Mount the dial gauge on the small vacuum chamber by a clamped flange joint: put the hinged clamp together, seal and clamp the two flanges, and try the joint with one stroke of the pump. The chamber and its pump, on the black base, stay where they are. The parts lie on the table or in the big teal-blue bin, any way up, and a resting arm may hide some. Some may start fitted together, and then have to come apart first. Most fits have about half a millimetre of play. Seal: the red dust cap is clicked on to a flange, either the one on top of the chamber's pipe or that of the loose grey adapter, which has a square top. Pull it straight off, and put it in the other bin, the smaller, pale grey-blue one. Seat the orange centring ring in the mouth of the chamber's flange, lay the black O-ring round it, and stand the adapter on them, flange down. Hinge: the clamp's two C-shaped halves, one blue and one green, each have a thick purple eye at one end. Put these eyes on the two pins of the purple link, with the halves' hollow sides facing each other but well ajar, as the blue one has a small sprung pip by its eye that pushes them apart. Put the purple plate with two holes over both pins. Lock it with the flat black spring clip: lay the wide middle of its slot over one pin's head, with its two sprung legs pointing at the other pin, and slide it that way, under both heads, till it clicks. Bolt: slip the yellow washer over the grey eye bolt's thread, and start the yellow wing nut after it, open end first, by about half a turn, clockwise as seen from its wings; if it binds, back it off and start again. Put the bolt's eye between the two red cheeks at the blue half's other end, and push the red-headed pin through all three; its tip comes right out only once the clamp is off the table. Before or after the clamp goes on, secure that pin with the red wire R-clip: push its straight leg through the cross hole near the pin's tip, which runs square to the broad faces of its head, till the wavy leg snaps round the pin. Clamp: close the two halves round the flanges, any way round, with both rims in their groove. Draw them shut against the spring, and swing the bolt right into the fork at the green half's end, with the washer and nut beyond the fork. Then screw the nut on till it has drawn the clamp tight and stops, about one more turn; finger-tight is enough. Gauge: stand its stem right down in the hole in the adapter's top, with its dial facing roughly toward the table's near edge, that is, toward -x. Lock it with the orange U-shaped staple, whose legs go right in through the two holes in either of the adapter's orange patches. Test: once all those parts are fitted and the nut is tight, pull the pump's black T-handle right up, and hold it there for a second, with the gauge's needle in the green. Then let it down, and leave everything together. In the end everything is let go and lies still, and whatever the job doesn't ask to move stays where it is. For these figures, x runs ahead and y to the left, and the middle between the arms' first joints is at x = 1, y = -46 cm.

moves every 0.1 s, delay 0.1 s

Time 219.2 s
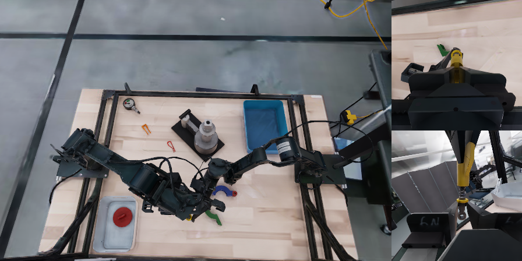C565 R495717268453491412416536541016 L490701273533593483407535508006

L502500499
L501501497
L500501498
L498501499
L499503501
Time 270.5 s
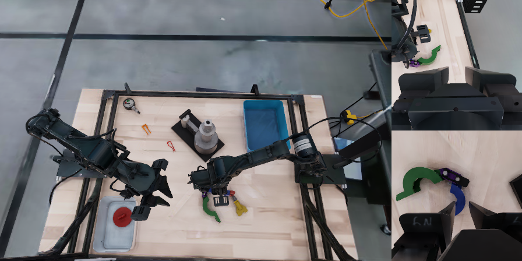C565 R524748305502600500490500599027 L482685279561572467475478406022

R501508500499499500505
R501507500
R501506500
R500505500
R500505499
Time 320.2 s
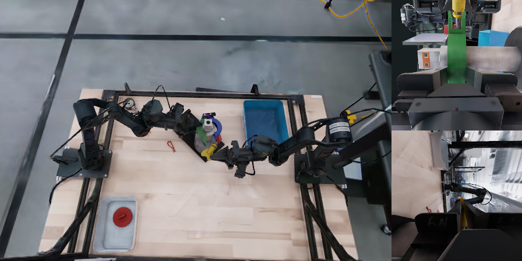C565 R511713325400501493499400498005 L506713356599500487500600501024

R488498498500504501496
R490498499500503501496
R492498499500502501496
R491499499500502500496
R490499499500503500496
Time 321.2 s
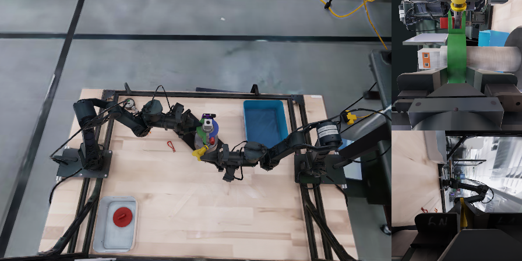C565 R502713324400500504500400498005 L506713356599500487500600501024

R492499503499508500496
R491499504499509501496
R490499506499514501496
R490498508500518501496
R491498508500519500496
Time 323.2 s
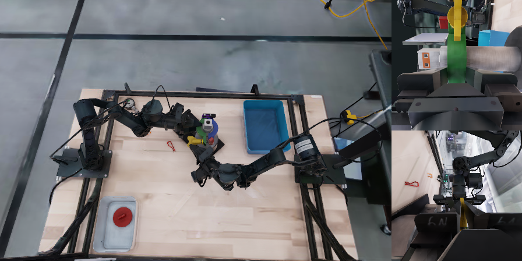C565 R495713338433500574498400498006 L506713356599500487500600501024

R498499502500504500496
R498499503500505500496
R497499504500507500496
R497499504500507501496
R498499505499507501496
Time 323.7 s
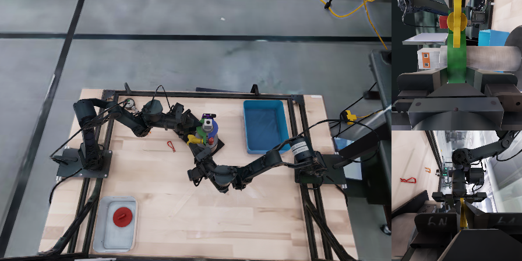C565 R494713340440500580498400498006 L507713356599500487500600501024

R498499503499504500496
R499499502
hold
hold
hold
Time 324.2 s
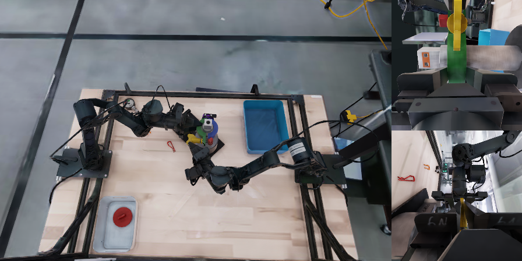C565 R494713340443500582497400499006 L507713356599500488500600501024

hold
R499499501500500500518 L499500500500500499521
R499499501500500500518 L500500499500500499521
R499499501500500501513 L500499499500500500518
L500500500
hold
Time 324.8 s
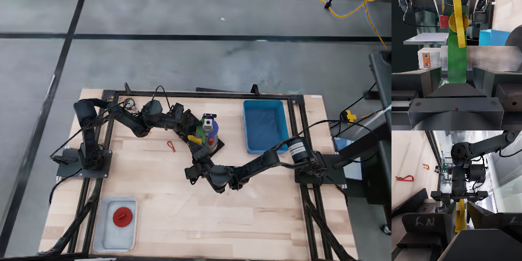C565 R494712341443500582498400499022 L506713356599499487501600502043

hold
hold
R504499495499501500500 L495500500
R508499491 L489500501
R510499488498501500500 L486501501
R510500489497501500500 L486500501
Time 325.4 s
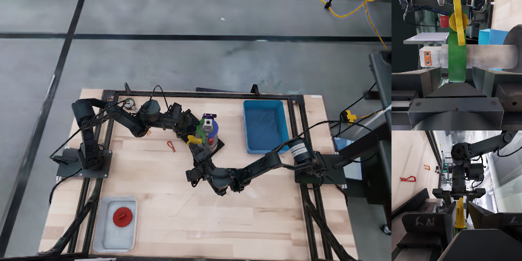C565 R496712338444501583498400500022 L503713356599499488501600502043

R508499491 L488500501
R506498495496501501500 L490501496500499500500
R505497499495502501500 L491500491
R505496500493502501500 L492501487500498500500
R504496500493502501500 L492500488499497500500
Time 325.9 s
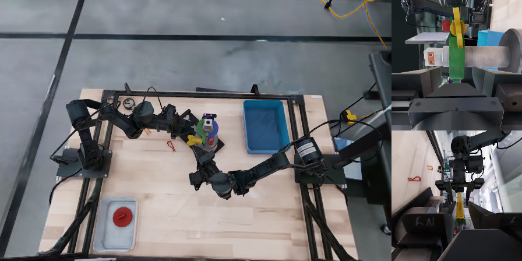C565 R499711335445506584499400506022 L498713354599499488501600502043

R504496499493502502500 L491501488499497500500
R504497499494503501500 L491500490500497500500
R504496500495502501500 L493500488500497500500
R503496500495502501500 L495500487499497500500
R503497501495502501500 L495501486499497500500
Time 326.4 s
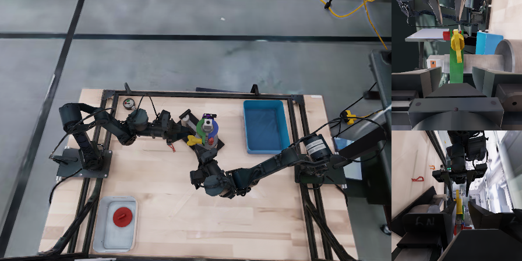C565 R501710335449514585501401517022 L494713347600500494500600501043

R503496501494502502500 L495501486499497500500
R503496501495502501500 L495500487499497500500
R502496500495502501500 L495500486500497500500
R502498500495501501500 L495500488
R505494501490503502500 L497500493
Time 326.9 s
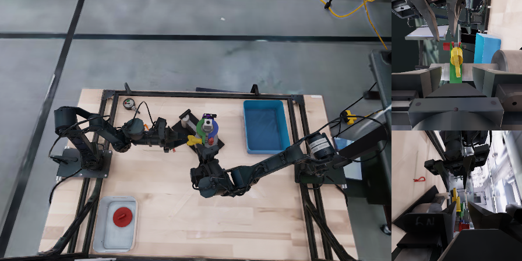C565 R502709335451521585504404526022 L491714341600500499500600501043

R508491502484505502500
R510489502481506503500
R509490501481505503500
R508491501482505503500
R509490501482506502500
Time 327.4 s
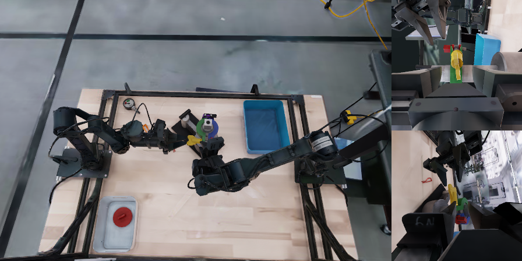C565 R506704335458543579512416553022 L491713340600500499500600501043

R509490501482506502500
R509490500481505503500
R509491500481506503500
R508490500481506503500
R509489501482506503500
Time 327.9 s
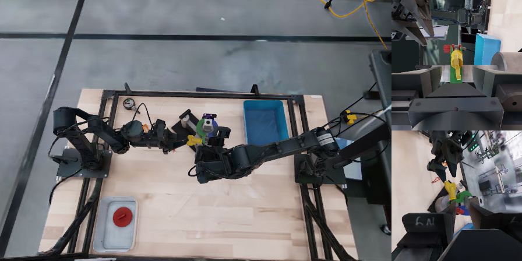C565 R510700335463563568522435573022 L491713340600500499500600501043

R508490501483505503500
R505494500489503501500
R505494499490503501500
R506493500488504502500
R505494501488504502500
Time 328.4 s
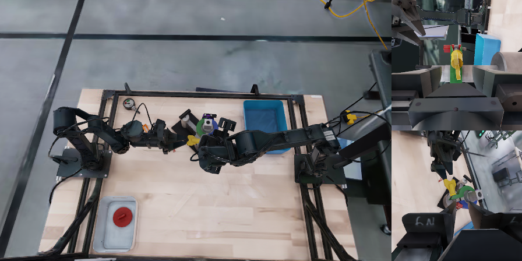C565 R514696335465578552531457585022 L491713340600500499500600501043

R505494500489503502500
R505494500490503502500
R505494500490503501500
R504495500492503501500
R504495499493502501500
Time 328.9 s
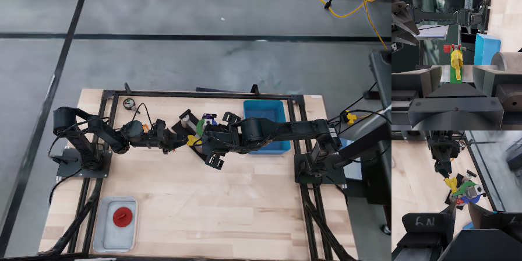C565 R516694335466584541537472589022 L491713340600500499500600501043

R503496500493502501500
R503495500493502502500
R503496500494502501500
R504496500494502501500
R503496500495502501500
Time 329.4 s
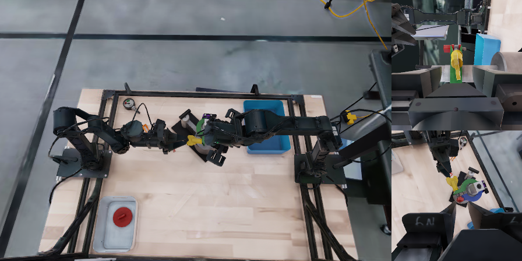C565 R517691334465588532541483590022 L491713340600500499500600501043

R503497500494502500500
R503497500494502501500
R503496500494502501500
R503496500494502501500
R503496500494502501500
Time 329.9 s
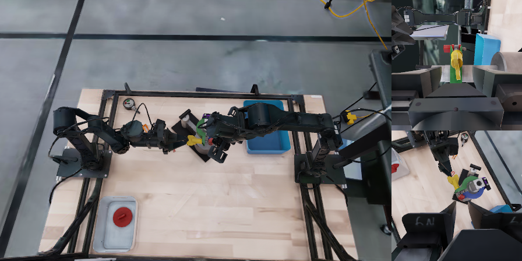C565 R518690334465590525544492590022 L491713340600500499500600501043

R503497500494502501500
R502498499496501501500
hold
hold
hold
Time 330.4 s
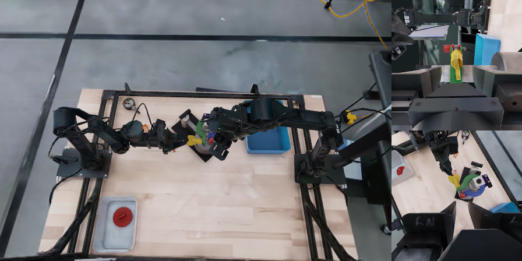C565 R519689334464591520546499589022 L491713340600500499500600501043

hold
L500500500499499500479
L500500500499499500479
L500499500500500500486
hold
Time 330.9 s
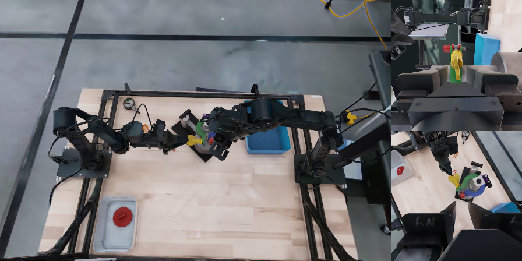C565 R519689334464591520546499589022 L491713340600500500500600501023

hold
hold
hold
L503500501496501500500
L505499501493502501500
L506499501492503501500
